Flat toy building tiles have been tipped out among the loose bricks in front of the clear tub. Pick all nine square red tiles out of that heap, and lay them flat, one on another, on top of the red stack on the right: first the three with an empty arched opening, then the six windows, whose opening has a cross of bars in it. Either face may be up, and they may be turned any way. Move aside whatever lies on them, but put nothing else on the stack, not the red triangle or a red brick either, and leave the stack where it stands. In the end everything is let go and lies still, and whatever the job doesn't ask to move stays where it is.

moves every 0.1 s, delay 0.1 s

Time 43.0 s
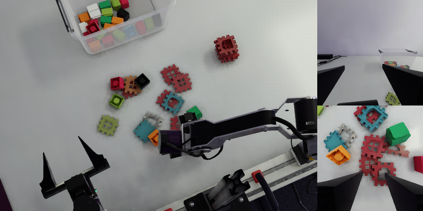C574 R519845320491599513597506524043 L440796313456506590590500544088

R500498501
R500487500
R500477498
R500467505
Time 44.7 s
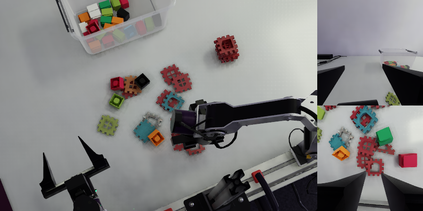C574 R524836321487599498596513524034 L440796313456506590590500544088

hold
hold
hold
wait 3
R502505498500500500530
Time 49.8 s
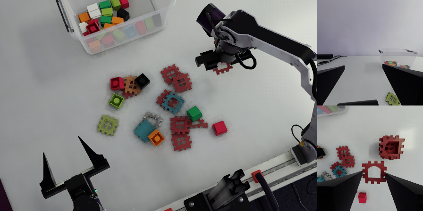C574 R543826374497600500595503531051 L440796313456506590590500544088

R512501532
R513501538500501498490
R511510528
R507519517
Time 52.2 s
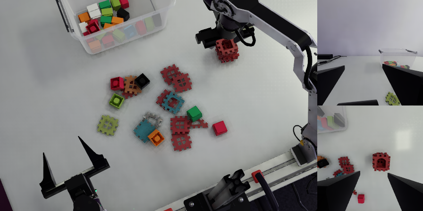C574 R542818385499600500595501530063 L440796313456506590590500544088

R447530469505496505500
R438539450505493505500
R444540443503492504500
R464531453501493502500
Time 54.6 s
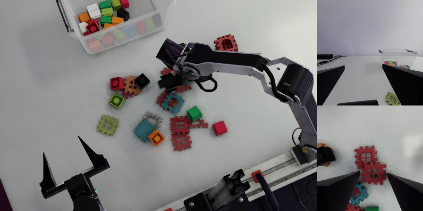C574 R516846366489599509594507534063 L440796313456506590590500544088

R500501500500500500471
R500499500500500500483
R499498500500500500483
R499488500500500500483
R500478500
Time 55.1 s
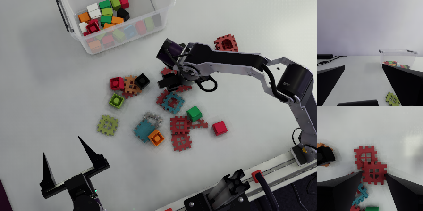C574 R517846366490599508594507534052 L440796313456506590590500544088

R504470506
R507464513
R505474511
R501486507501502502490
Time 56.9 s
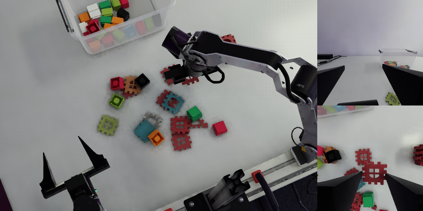C574 R523833369492600506594505534052 L440796313456506590590500544088

R533467530497504498490
R534475530497505498490
R532485529498505499490
R531492525498504499490
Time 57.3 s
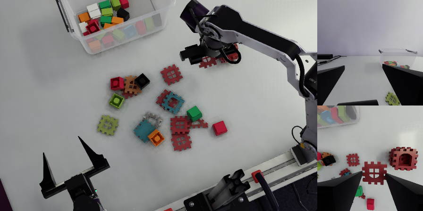C574 R533824378495600503595504531052 L440796313456506590590500544088

R531499524498504499490
R531504524498503499490
R526507519498503498490
R517513512498503499490
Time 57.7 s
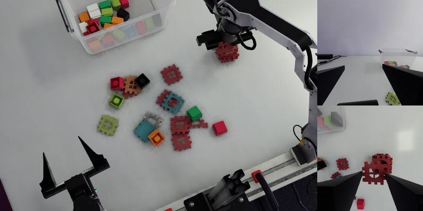C574 R545823386496600501596503528052 L440796313456506590590500544088

R509520506
R504515503
R504510499
R501505500499500499514
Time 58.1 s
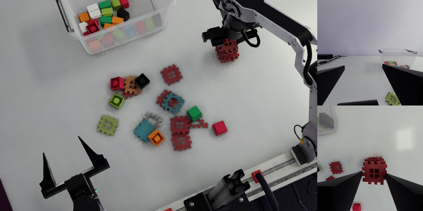C574 R548827389497600500596503526052 L440796313456506590590500544088

R501504500499500500512
R501498500499499500509
R501492500
R497482498
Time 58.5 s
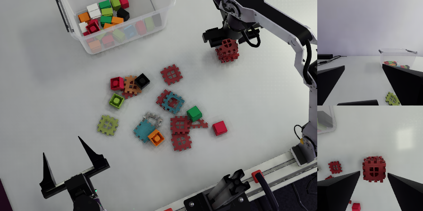C574 R548827388498600499596503527063 L440796313456506590590500544088

R493474498
R484472496
R477473493
R482484494
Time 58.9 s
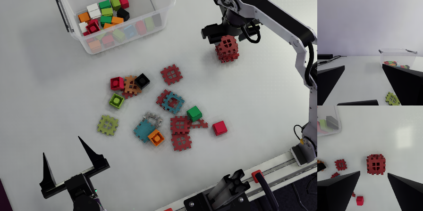C574 R545817387498600498597503525063 L440796313456506590590500544088

R491494497
R498500499
hold
hold
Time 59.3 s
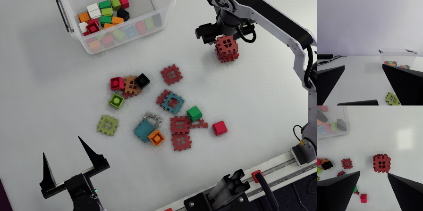C574 R542815386497600500596503527063 L440796313456506590590500544088

R489506497500498499500
R464519492500496499500
R435536481500493499500
R419550468500490498500
R424554458500488497500
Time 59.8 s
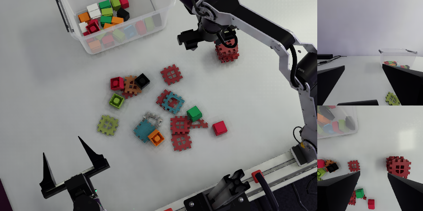C574 R523824382497600500595503531063 L440796313456506590590500544088

R447543463500490497500
R475524479499495498500
R492508495
R498501502
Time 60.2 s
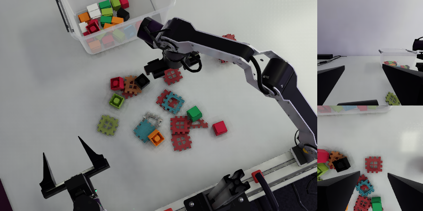C574 R509836372500600499592501539063 L440796313456506590590500544088

R499500502
hold
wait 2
R500507501
R500514501
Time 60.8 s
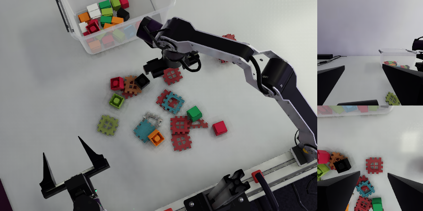C574 R509835372499600500592501539063 L440796313456506590590500544088

R501522500
R503530498500501499500
R504528498
R505522497
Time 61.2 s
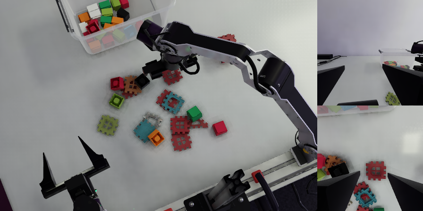C574 R508844373497600501593503538063 L440796313456506590590500544088

R503512498
R502506499
R501503499500500499471
R501502499500500499471
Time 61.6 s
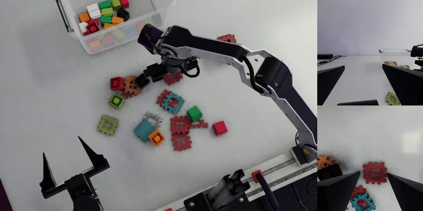C574 R509846373497600500593502538057 L440796313456506590590500544088

R501501500500500499483
R500499500500500499483
R500489500500500499483
R501480499
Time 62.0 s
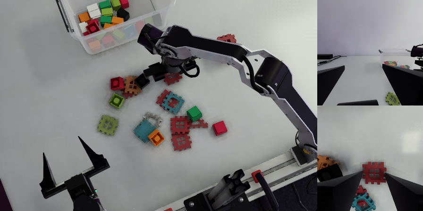C574 R509846372499600500593501537051 L440796313456506590590500544088

R505470504
R510463509
R508473509
R503486506
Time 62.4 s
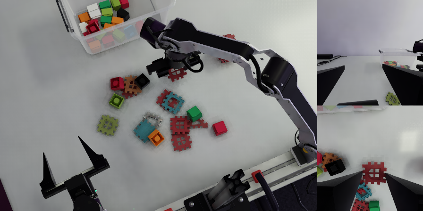C574 R512837373500600499593500537051 L440796313456506590590500544088

R500495501
R501498500
hold
hold
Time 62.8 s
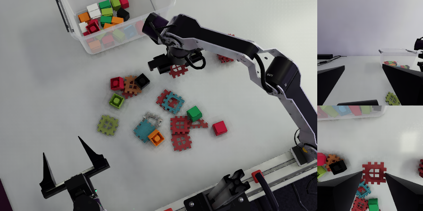C574 R512835374499600500593501537051 L440796313456506590590500544088

hold
R510488504500501500490
R520477509500502501490
R533467516501504502490
R543464519501505502490
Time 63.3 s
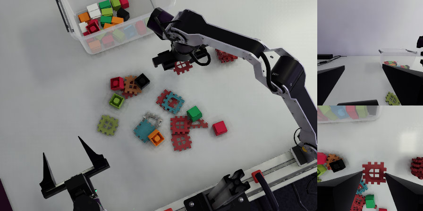C574 R518829377499600500593501536051 L440796313456506590590500544088

R544472519501505502490
R540482518501505502490
R538489515500504501490
R525494509500503501490
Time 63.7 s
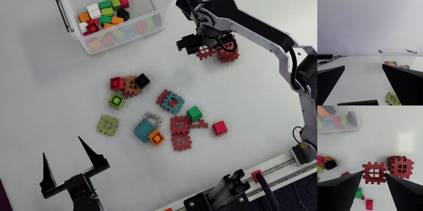C574 R534821384498600502594502533051 L440796313456506590590500544088

R525500509500503501490
R529505511500502501490
R533506513500503501490
R524512510500503501490
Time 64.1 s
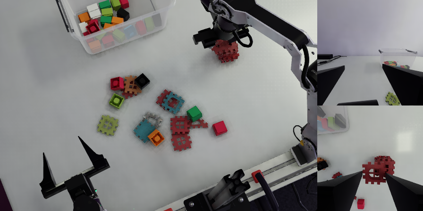C574 R543821387498600502595502531051 L440796313456506590590500544088

R513517505
R506514501
R502507498
R500503499499501500514
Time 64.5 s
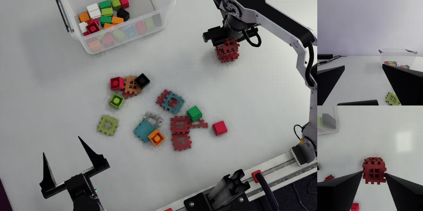C574 R548825389497600503596502529051 L440796313456506590590500544088

R499502500499501501512
R499496500499500501509
R500489500
R496479495
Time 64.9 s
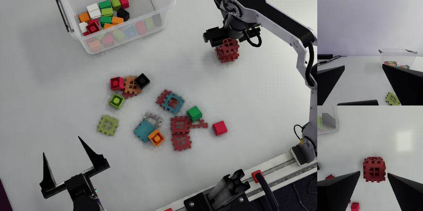C574 R548824389497600501596502529063 L440796313456506590590500544088

R491472492
R492479494
R494489497
R497497499
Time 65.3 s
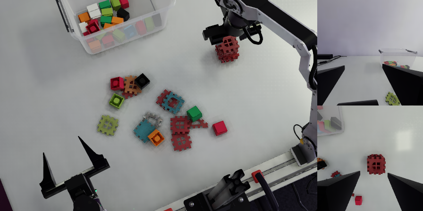C574 R547818387497600501596503529063 L440796313456506590590500544088

R498499499
R498499499
R498499499
R498500499
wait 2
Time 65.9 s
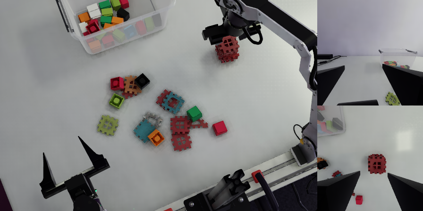C574 R546817387496600502596503529063 L440796313456506590590500544088

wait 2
R498501498
R490503492499501500500
R481507484498503500500
R472512474497503499500
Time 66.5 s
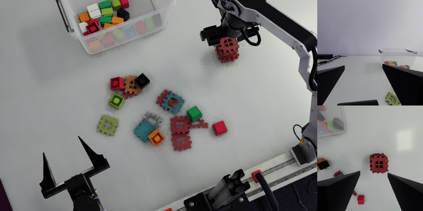C574 R544817385496600501596503526063 L440796313456506590590500544088

R465516466496504499500
R461519457495504499500
R462521449495504498500
R464522443495505497500
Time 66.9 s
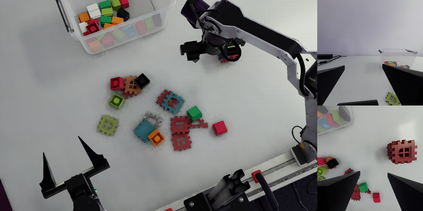C574 R531822373496600497599505515063 L440796313456506590590500544088

R467522440495505496500
R472522440495504495500
R478521441496503495500
R484519446497503495500
